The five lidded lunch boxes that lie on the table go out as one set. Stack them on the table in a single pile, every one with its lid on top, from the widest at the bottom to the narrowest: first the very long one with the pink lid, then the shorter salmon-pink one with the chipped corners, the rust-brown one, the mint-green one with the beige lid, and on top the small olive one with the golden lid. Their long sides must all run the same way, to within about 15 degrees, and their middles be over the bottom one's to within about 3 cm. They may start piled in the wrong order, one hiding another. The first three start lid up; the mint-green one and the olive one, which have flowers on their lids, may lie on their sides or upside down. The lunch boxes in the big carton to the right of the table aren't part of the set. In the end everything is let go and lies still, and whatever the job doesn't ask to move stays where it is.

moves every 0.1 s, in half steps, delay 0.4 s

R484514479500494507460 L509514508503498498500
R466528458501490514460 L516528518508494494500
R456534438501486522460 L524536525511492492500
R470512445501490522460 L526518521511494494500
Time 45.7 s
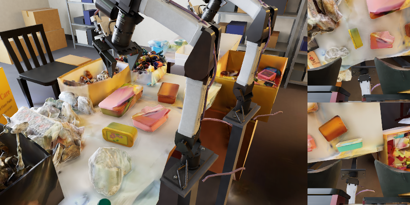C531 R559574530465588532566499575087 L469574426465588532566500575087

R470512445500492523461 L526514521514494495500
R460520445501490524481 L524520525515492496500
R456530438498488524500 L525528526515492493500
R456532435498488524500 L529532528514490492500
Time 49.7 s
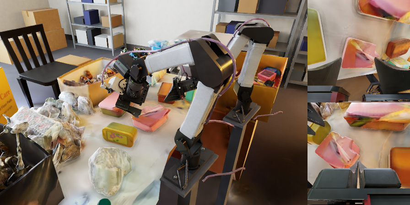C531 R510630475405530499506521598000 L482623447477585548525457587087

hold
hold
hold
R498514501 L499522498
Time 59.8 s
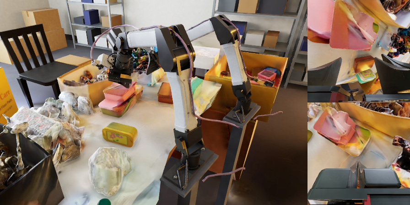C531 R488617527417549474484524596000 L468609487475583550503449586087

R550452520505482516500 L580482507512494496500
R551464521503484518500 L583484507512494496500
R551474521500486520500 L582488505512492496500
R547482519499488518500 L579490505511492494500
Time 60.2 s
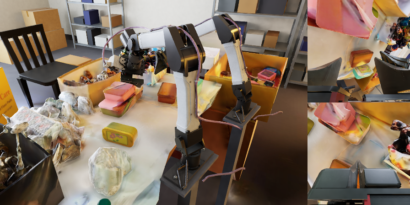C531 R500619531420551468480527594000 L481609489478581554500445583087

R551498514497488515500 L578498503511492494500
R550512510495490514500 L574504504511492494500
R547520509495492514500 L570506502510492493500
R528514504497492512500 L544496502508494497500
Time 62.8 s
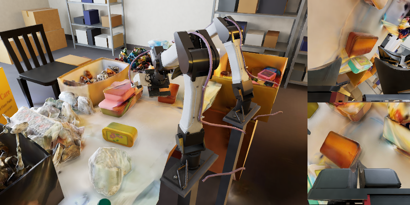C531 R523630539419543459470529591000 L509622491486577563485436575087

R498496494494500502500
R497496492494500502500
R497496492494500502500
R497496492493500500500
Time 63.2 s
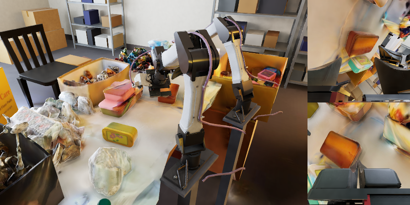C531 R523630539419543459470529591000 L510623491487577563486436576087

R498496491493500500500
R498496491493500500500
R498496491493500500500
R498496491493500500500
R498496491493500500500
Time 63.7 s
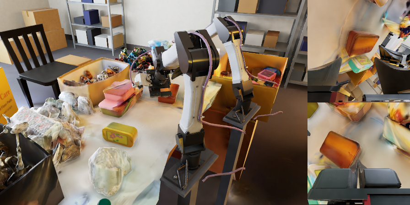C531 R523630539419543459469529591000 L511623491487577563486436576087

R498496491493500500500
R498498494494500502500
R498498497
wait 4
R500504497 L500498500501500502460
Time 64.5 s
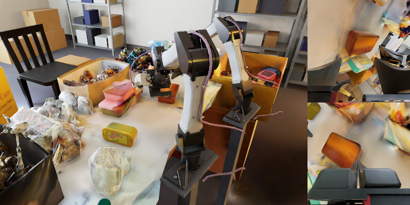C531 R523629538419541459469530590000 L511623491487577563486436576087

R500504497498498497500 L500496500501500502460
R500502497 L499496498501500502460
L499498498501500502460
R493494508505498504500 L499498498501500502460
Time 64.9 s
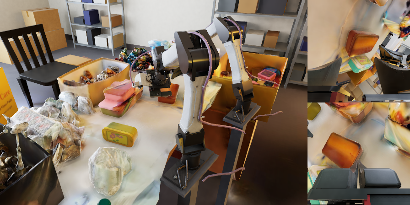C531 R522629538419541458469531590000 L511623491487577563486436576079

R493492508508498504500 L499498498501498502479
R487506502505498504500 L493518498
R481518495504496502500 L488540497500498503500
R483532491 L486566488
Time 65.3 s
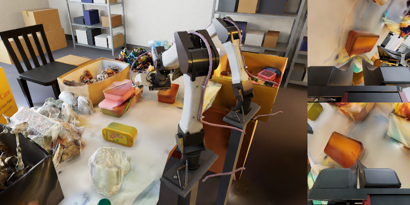C531 R523630536420541457470535589000 L511623491487577563486436576011

R491542484 L485584481491498502500
R494544482 L492582483492500503500
R497544482 L496576488494500502500
R494540479502498496500 L496566505495498504500
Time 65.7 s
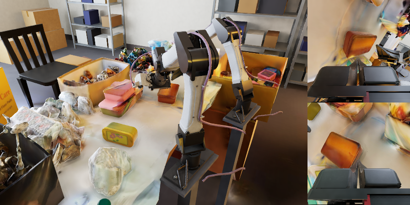C531 R522631538419541458469532590000 L510624493486575565487433573000

R493536475 L497558520496496505500
R494524479 L495538514498496504500
R498514487 L498518504
R494498479499498498500 L498488517506498501500
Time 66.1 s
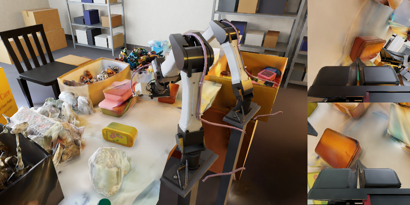C531 R521638536419540457469532589000 L510636494486575565487434574000

R490486467498496501500 L504472532510500500500
R487482457494494502500 L509464538513502498500
R486476448488492504500 L512454546518504497500
R485474444486490505500 L512450549519506498500
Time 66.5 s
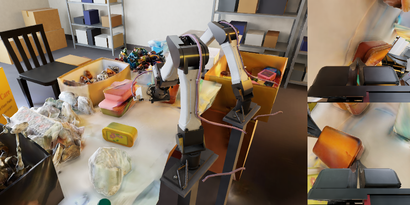C531 R521641533420540456469534589000 L510642496485576564487435575000

R484472439485488507500 L514444552520506497500
R479438446487488510500 L514406552525506496500
R472404453490488513500 L514368552529506498500
R470406455491488514500 L516368553532506499500
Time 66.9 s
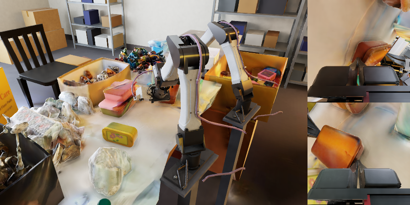C531 R521642533419541457470534589000 L510642496485576564487435574000

R467384460495490519500 L508346554534510499500
R473372455493490518500 L507340545532512499500
R475388454491490514500 L507358542530512497500
R469376453493490518500 L503350540533514497500
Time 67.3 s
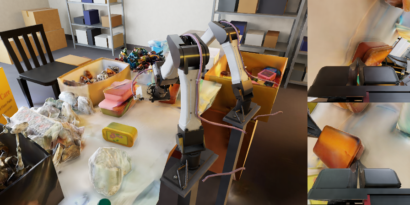C531 R522640532420542457471536589000 L511640495485577562486437576000

R469368446491490517500 L501346534529514495500
R452352434491490517500 L485336524528516497500
R451372439493490518500 L486356528530514500500
R441370432492488516500 L476360521530516500500
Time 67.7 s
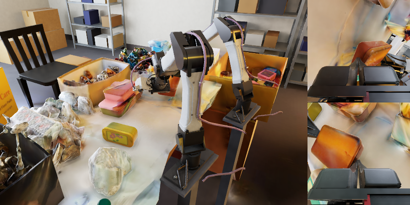C531 R521630533419542458471534590000 L510629496486576563488435575000

R432388421487488512500 L467388513523520497500
R417390410488486514500 L452404509521522494500
R428398412487486512500 L460420513522522496500
R427416410483488508500 L460432513519524495500
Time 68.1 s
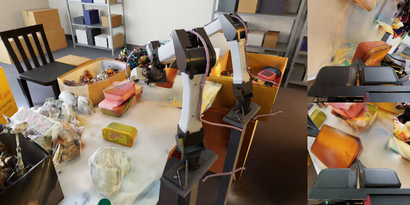C531 R518618532418541460472532591000 L506617495487576564489435575000

R419432406482486506500 L460442510518526494500
R424438407483486508500 L466446511518524494500
R422438404482484506500 L464446509519526495500
R417440400482484506500 L464444509521526494500
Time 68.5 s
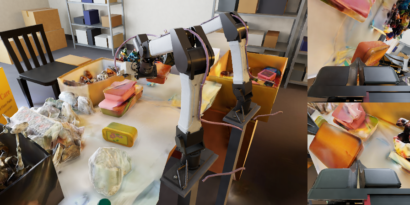C531 R508612528417541461473532591000 L495610492489576564490435575000

R421440402483482508500 L471446512521526494500
R418442399483482508500 L468446511521526494500
R414442397483482508500 L467446513521528494500
R421444399486480508500 L477448515521528494500
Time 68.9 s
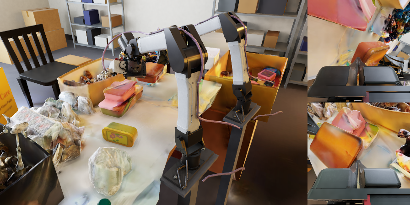C531 R498609524417542464476532592000 L483607489491576564492435576000

R420442395486480508500 L474446515522528493500
R413440393487482510500 L472444516522530493500
R424442397488480511500 L483446521525528493500
R428444396489480508500 L489450521525528493500
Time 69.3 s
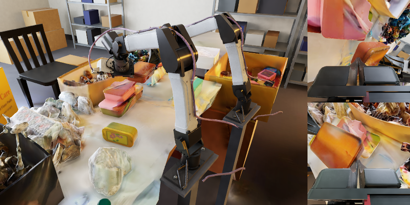C531 R487606520416542466479533592000 L470605485493576564493436576000

R434446397489480508500 L498452524524526492500
R434444397490480510500 L497454525524526492500
R447448397490478510500 L508458527523524490500
R454454400490478510500 L516466531523524490500
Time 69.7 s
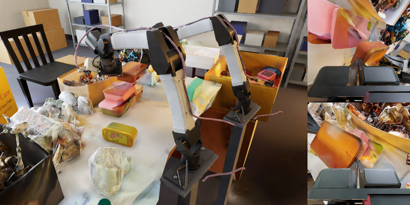C531 R477605516416543467481534592000 L459603482494576564496435576000

R459458403490476510500 L523472533523524490500
R461462402491476512500 L524474532523522490500
R462460401492476513500 L527476532522520489500
R462458401492474513500 L527474532522520489500
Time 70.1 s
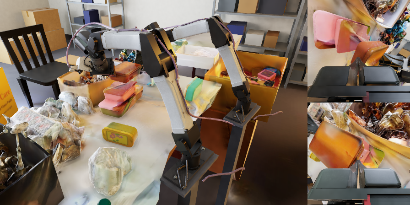C531 R470604513415544469484534593000 L452602480496576565498435576000

R463458402492474513500 L528472534522520489500
R462458401491474514500 L528474534522520489500
R465456401491474514500 L529472535522520489500
R469452403491474514500 L535468536522520489500
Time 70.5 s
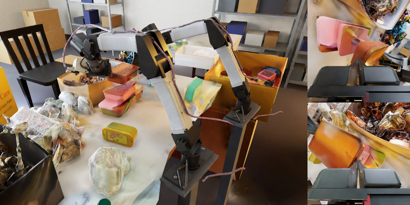C531 R467606512415545470486534593000 L449603479497576565500435576000

R473448405492474513500 L541466537522518489500
R474446407494472515500 L543464537522518489500
R474444407494472515500 L543464537522518489500
R476444405494472515500 L543464537522518489500
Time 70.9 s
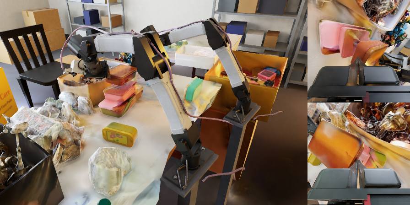C531 R465608512415545471486535593000 L447605479497576565501435576000

R476444405494472515500 L542464536522516489500
R477444404494472515500 L543464537522516489500
R477444404494472515500 L543466537522518489500
R481464412492472513500 L546482540518516487500
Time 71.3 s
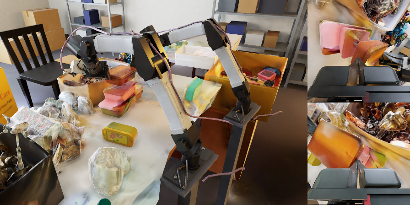C531 R465608512415545471487535593000 L446605479498576565501435576000

R484480417491472512500 L551496544516516485500
R488492421490470510500 L552508546515516483500
R492500420489470506500 L558516544513516480500
R493504422489470506500 L561518544511516479500
R493500422490470507500 L560516545511516482500
R491496422490472510500 L558514546512514483500
R489490420490472510500 L557508545512514483500
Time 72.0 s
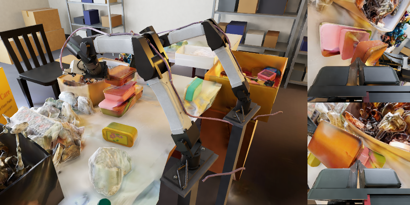C531 R464609512415544471486534593000 L446606479497575566502434575000

R490490417490470510500 L556508540512514483500
R489488416490470510500 L555508539512514483500
R490490414490470510500 L556510538512514483500
R492486413492472509500 L556504538512514483500
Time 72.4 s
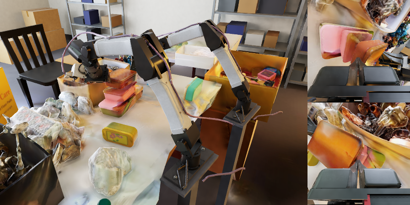C531 R464614513416545471487535593000 L446610480498575566501434575000

R492484413492472509500 L556498538512516483500
R492484413490472507500 L556494538512516483500
R492482413490472507500 L555492539513516485500
R492482413490472507500 L555492539513516485500
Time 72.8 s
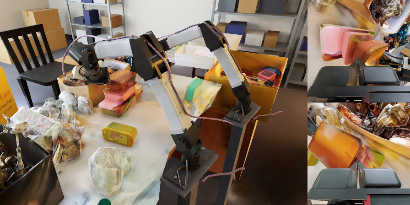C531 R464615514415544471486535593000 L446613481498576565501435576000

R492482413490472507500 L555492539513516485500
R492482413490472507500 L555492539513516485500
R492482413490472507500 L555492539513516485500
R492482413490472507500 L555492539513516485500
R493486435495478506500 L545498529510512487500
R493488458499486506500 L532504519506508491500
R493490475501492504500 L523508510502506493500
R494492492505498504500 L514514502498502494500
R496494505508502504500 L508516497496500495500
R498496517510506503500 L501520492493498498500
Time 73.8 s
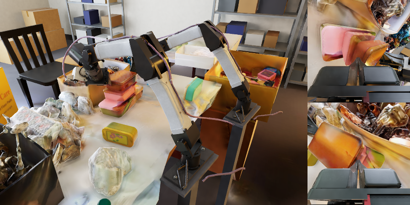C531 R464616514415544471486535593000 L446613481498576565501435576000

R500482533511506504500 L488498474498498501500
R502466546512504506500 L476478458502500503500
R500464540510504507500 L479476463
R497424542514502512500 L476452465506500505500
R499396536514502515500 L478430471506502505500
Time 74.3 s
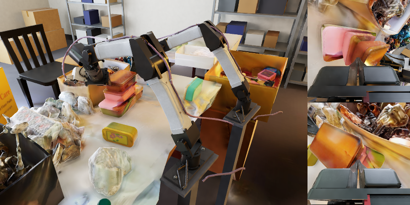C531 R464616514415544471486535593000 L446613480497576565501435576000

R495364526515500516500 L485400481506502505500
R496346518514500515500 L483382488508502507500
R524366512524492512500 L489424473500504510500
R552398508533484507500 L496474452492506513500
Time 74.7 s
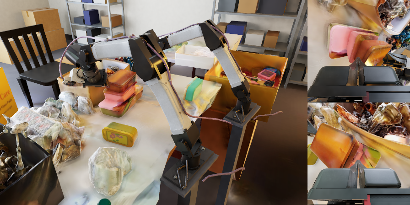C531 R466614518416546472488536593000 L445612476498578563498437578000

R559430508536482505500 L500506444487506510500
R562430516543480507500 L505510434483506511500
R569426515548476506500 L507502430484508515500
R558424516547480509500 L507494437487508515500
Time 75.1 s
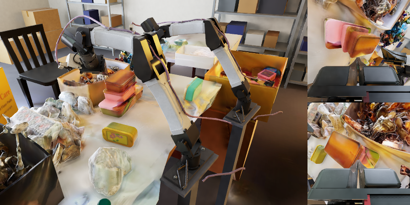C531 R469601518418548470487536593000 L445597474497578563501437578000

R557424519550476512500 L508490434485508517500
R568434516550474507500 L508494431485508517500
R559440518546478505500 L507494437485508514500
R559448521546478505500 L506496435485508514500
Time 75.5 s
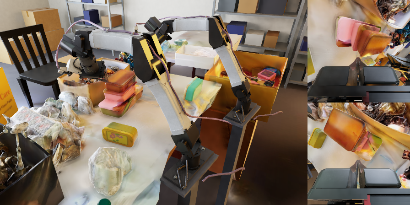C531 R481603517427559466481530593000 L446603467499583555504445583000

R566458518544476502500 L509498436485508514500
R569464515542476499500 L509498436485508514500
R577468515543474497500 L509496433484508515500
R585474513545472493500 L508498428482508516500
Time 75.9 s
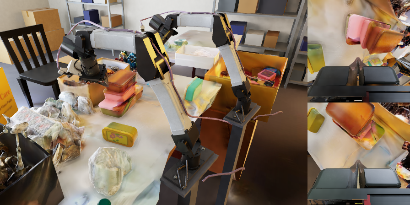C531 R492601517435567464470521593000 L447605460497587549510452587000

R572474513539476495500 L507496437485506514500
R575472516542474496500 L506498435484508515500
R581476514542472493500 L508502431484508515500
R574478514538474494500 L506500438485508514500
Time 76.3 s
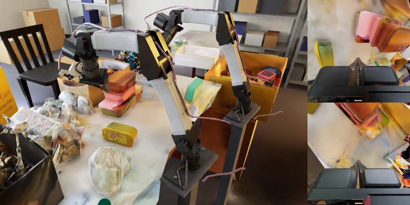C531 R504600516444575465460513591000 L449608453496591541516460590000

R575476516540474493500 L503498435484508515500
R584480514540472490500 L504500432484508515500
R575480513536476491500 L504498439485506514500
R579480515538474491500 L503500438484508515500
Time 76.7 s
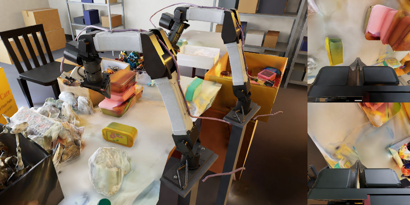C531 R515600516454583468450505586000 L451611445495594533520468593000

R587482515539472488500 L505502434482508516500
R578484513536474488500 L506500438485508514500
R579484515539472488500 L506500435484508515500
R587490515540470487500 L506504432482508513500
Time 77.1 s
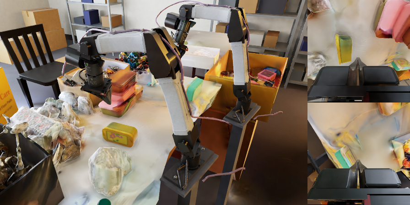C531 R526600515464589473440500580000 L452613438493596526525477594000

R578490513536474488500 L507502440484506512500
R577494515538472487500 L507506440483508511500
R575502516536472485500 L506510442483508511500
R567504515535474486500 L509508446484508509500
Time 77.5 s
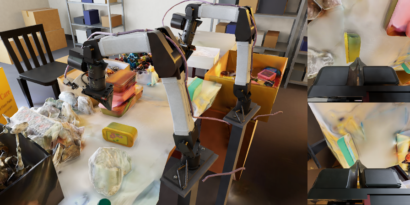C531 R538601515474595480430496572000 L454616431490598519530485594000

R542510519530478490500 L506506452489506508500
R522514519527482492500 L505500461490504507500
R513520518522484493500 L505498464492504506500
R511514514520486493500 L504498469493504508500
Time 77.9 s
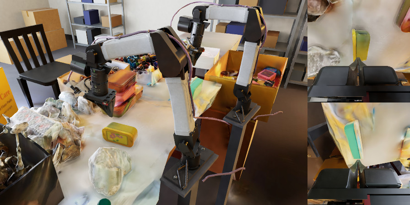C531 R550603514484598489422495562000 L456619424488599511534494594000

R510506510519488495500 L503496470495502506500
R507502510518488497500 L504494472495502506500
R507502510516488498500 L502494473496500505500
R506500511517490499500 L503494475496500505500
